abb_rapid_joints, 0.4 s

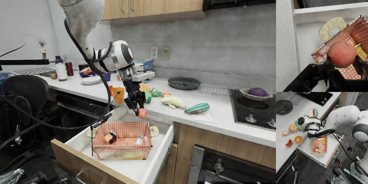R joints -4 24 22 -112 -38 122 -60, 579 82 222, 1 -40 -92, -98 -17 7, 42. Camera 169 -334 556, 64 67 -36, 72 -69 -1
MoveAbsJ [-3.8,23.8,21.6,-112.1,-37.9,121.5,-59.9], vmax, fine, tool0;
g_MoveTo 41.6;

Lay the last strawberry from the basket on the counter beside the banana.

MoveAbsJ [-3.7,30.7,23.1,-96.5,-33.4,114.8,-68.5], vmax, fine, tool0;
g_MoveTo 1.0;
